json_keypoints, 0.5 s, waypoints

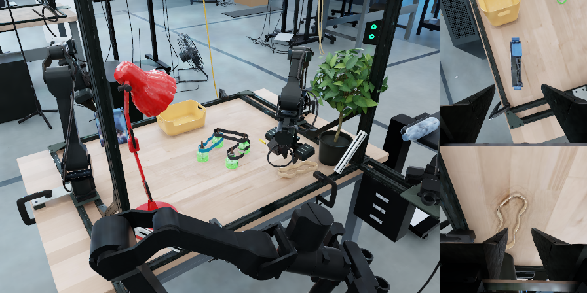R -246 -204 51, 1 -17 -98, 100 5 1, 40. L 304 308 186, -10 -32 -94, -96 29 1, 79. Camera -1011 598 784, 71 -46 -53, -55 -83 -1
{"right": {"points": [-248.2, -183.7, 168.8, -276.5, -206.0, 50.5, -216.4, -202.9, 50.8]}, "left": {"points": [316.5, 346.3, 298.9, 256.5, 322.2, 186.3, 351.4, 293.2, 185.7]}}

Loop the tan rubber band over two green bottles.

{"right": {"points": [-245.9, -187.8, 134.5, -266.4, -210.1, 16.3, -222.3, -207.7, 16.5]}, "left": {"points": [316.5, 346.3, 299.1, 256.2, 322.2, 186.4, 351.7, 293.2, 185.8]}}
